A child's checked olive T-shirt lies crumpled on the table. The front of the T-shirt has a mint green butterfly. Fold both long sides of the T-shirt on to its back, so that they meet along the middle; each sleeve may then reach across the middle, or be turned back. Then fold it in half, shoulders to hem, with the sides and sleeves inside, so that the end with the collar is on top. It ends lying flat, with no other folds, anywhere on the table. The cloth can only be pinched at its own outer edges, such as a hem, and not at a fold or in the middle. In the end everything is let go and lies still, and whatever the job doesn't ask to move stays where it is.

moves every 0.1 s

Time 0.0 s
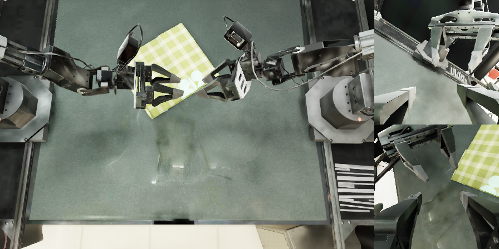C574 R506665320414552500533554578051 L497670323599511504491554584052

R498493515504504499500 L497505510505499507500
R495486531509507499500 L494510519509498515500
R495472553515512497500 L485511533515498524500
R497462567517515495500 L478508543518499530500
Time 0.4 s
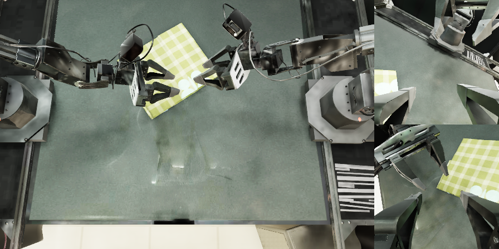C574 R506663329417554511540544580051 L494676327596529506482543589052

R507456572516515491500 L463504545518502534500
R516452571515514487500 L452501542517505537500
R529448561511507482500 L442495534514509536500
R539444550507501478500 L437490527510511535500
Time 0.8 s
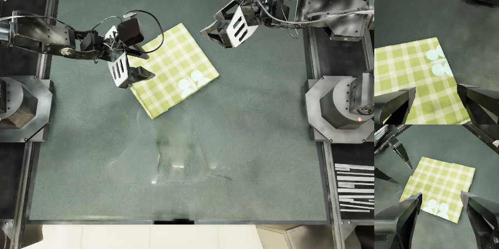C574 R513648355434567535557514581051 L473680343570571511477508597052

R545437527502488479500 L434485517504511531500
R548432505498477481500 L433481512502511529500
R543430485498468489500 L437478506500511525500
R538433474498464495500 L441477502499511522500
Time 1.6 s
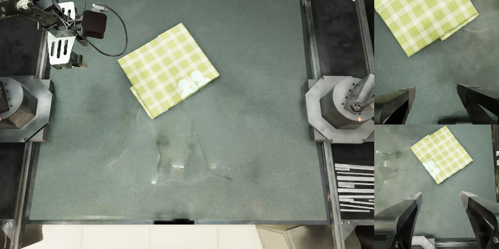C574 R536616350442582501503501600051 L435672345526597499500501600052

R502490497500498503500 L502493503
R500491499 L503494503
R500492500 L504494503
R501492500 L503495503
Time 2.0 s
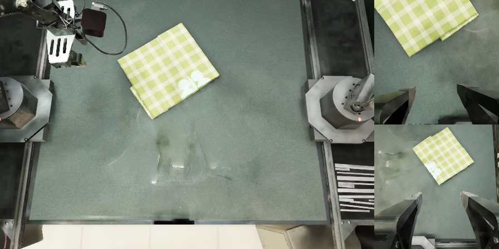C574 R536615350441581500501501600051 L436670346526597499500500600052

R501494500 L502497502
R500496499
hold
hold
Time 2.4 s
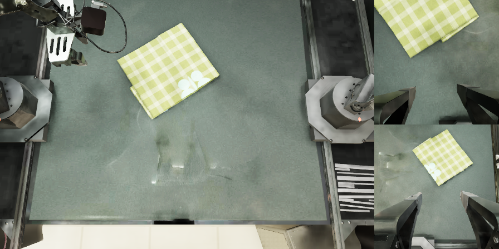C574 R536614350440580500501501600051 L436670346527596500500500600052

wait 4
R492511497503493498489 L503504501499492500489
R483522493505485497489 L505508503498485501489
R471540488508475494493 L507514505497475502494
R463553485509469492500 L509517506497468502500
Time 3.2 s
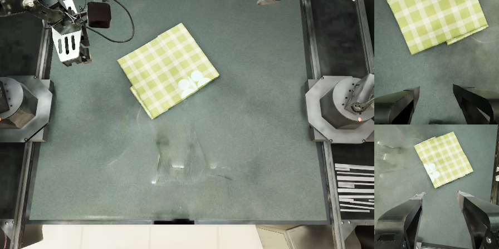C574 R529620348443582495480491598041 L438673348525597502476504597042

R459560482510465491500 L511520506496465503500
R459562482510464491500 L511521505496465503500
R460562481511464491500 L512521506496465503500
R461562481511464490500 L512519506496465503500
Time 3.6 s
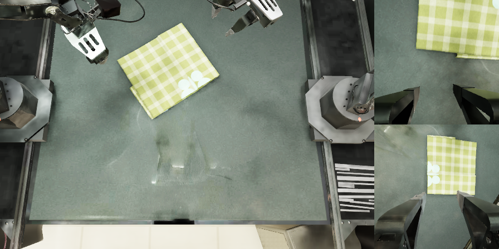C574 R516638343453587486443482580041 L441679350520598506438508578042

R461560481511464491500 L513519506496465503500
R459557482512464492500 L512519506497465503500
R459556482512464492500 L512519506497464503500
R459555482512464492500 L512519506497465503500
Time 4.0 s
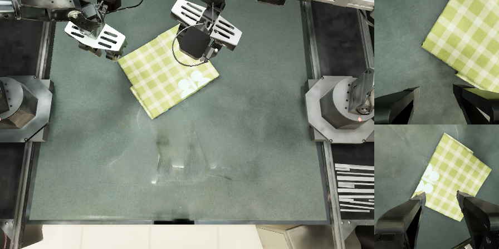C574 R500661336473595482409481538041 L445687352511599508406508534042

R460554482512464492500 L512518506496465503500
R461554482512463492500 L511519507496464503500
R462553483513463492500 L510519508496464503500
R461553482513463493500 L510519508496463503500
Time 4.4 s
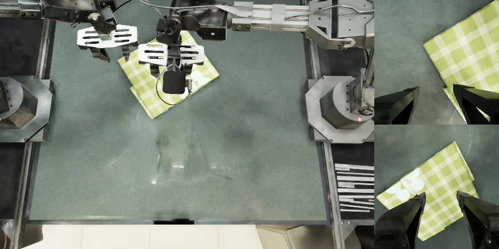C574 R485682331488599488401487490041 L450694353504600505401505488042

R464547483512467494500 L508517508496467503500
R468542484511470494500 L508514507497470503500
R474532488509475495500 L506511506498475502500
R479524491507480496500 L504509504498480502500
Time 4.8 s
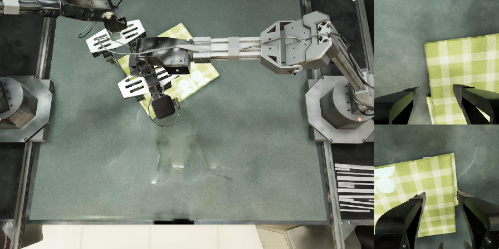C574 R474698326498600498411497455041 L453700355500600502411501454042

R489511495504489498500 L501505502499489501500
R496502498503495499500 L499502501500495501500
R500496498 L498500500
R501494498 L498499500
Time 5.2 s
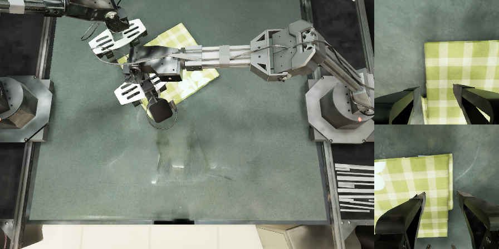C574 R472701326499600500414499450041 L454701356499600501415500448042

R502495498 L498498500
R501495497 L498498500
R501494497 L498498500
R500494498 L499498500
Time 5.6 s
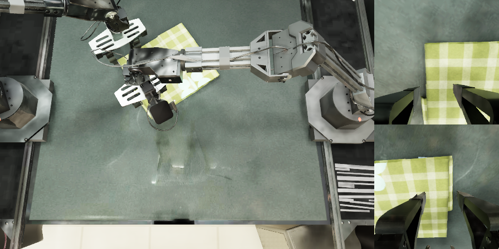C574 R472701325500600501414500449041 L454701356499600501415500447042

R500496500 L499498500
R500496501
R500495500
R500496501
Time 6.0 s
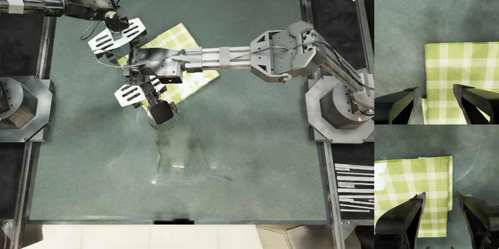C574 R472700325500600501414500449041 L454701356499600501415500447042

R500496501
R500498501
hold
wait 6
R497513498 L495514496
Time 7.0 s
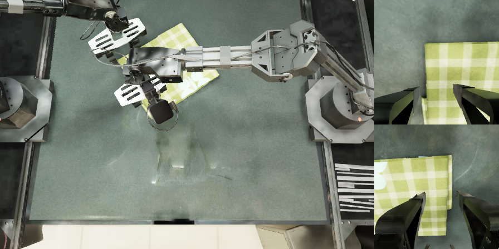C574 R472699325499600501414500449041 L453701356499600502415500447042

R495525496 L490527493
R496533497 L491532495
R500539498 L494532497
R503531498500500497500 L496522498
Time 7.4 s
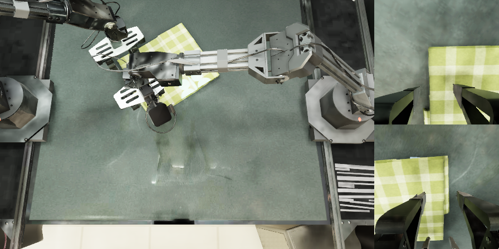C574 R470705325497600501414498448041 L452709355500600502415501447042

R504521498500501497500 L496513498
R504517497499501497500 L497506499
R504515497499500497500 L497505499
R504515498500500497500 L498503499
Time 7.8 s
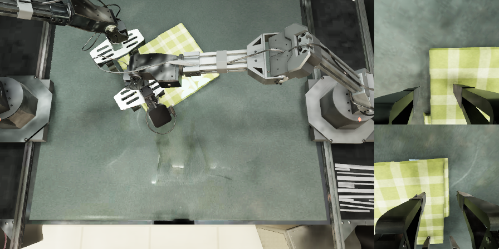C574 R470707325497600501414498449041 L451711355500600502415501447042

R504514499500501497500 L499502499
R503511499
R502508499
R501504499
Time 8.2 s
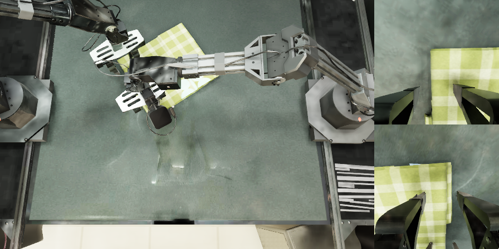C574 R471710325499600501414500449041 L451712355499600501415500447042

hold
hold
hold
hold
hold
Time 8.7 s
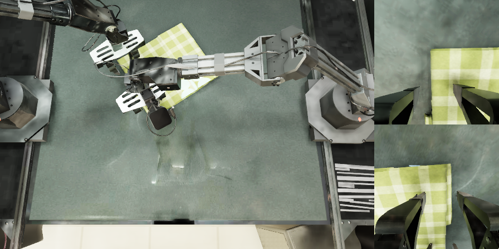C574 R471710325499600501414500449041 L451712355499600501415500447042

R500499500500500500460 L500500500500500500460
R500500500500500500460 L500500500500500500460
R500501500500500500473 L500500500500500500474
R500500500500500500489 L500501500500500500490
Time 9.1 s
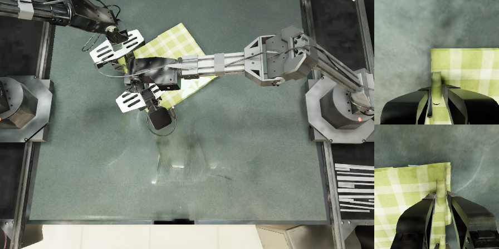C574 R471710325499600501414500449012 L451712355499600501415500447012

R500499501500500500489 L500500500500500500490
R501500500500500500489 L499500500500500500490
hold
hold
hold
